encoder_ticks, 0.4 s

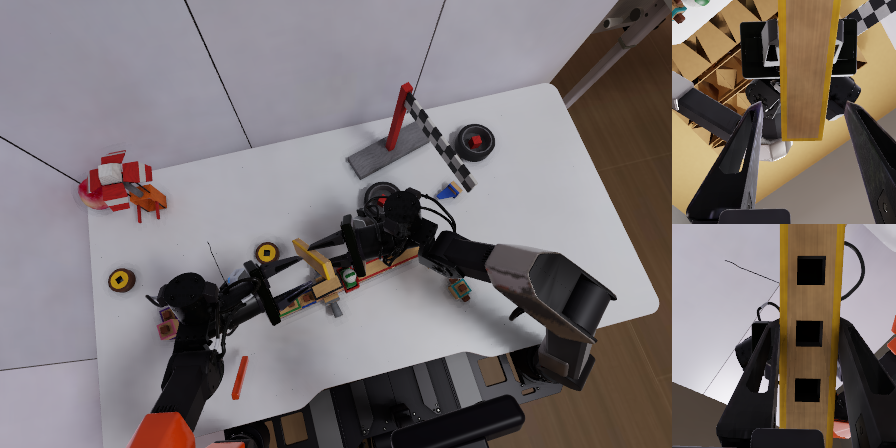R joints 40 119 -68 -35 44 130, 315 91 153, 6 97 -22, -82 -7 -57, 31. L joints -12 89 -37 -29 -61 -120, 285 121 186, 25 -95 -20, 81 9 58, 48. Camera 177 86 823, 27 -7 -96, -26 -97 0
2503,3397,1269,1651,2553,3529,31,1907,3064,1626,1713,1351,681,48

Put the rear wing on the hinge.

2503,3397,1269,1651,2553,3529,0,1875,3098,1619,1667,1378,657,48
